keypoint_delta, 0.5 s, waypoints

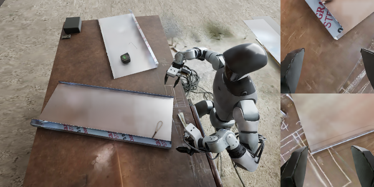R 173 780 623, -28 81 -51, -86 3 50, 50. L 191 766 258, -54 79 28, 71 25 66, 69. Camera 903, -1 81 58, 100 1 0

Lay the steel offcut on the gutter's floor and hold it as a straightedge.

R490555396570512542592512464 L432527587578535423558543525
